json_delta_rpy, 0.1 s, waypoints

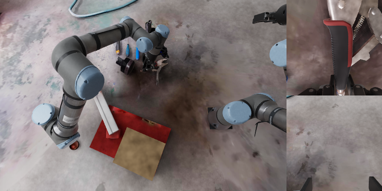R 372 -554 431, 48 2 -88, 0 -100 -2, 88. L 332 -28 31, -28 30 -91, -88 -45 12, 24. Camera -143 -21 1060, 27 0 -96, -1 -100 -1

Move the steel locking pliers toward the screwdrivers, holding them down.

{"left": {"position": {"x": 79.6, "y": -62.1, "z": -1.9}, "rotation": {"roll": 0.6, "pitch": 0.8, "yaw": 24.7}, "grip": 0.00}}
